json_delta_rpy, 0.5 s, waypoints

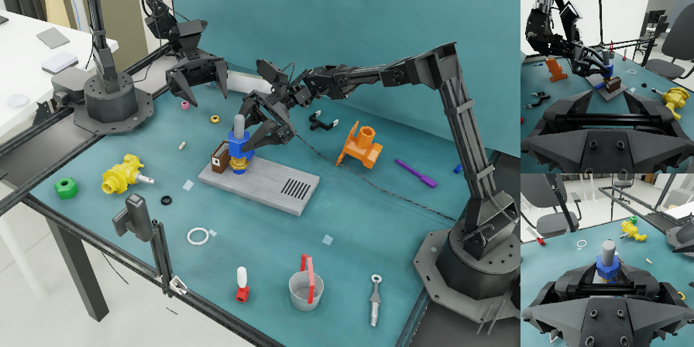R 0 61 108, -84 38 -38, 41 91 1, 46. L 72 203 123, -51 -84 -21, -86 52 1, 68. Camera -682 -439 796, 61 40 -69, 55 -84 0

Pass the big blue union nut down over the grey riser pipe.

{"right": {"position": {"x": -2.0, "y": 0.2, "z": -3.6}, "rotation": {"roll": -0.2, "pitch": -1.5, "yaw": 0.5}, "grip": 0.01}, "left": {"position": {"x": -0.1, "y": 0.0, "z": -0.1}, "rotation": {"roll": 0.0, "pitch": 0.1, "yaw": 0.0}}}
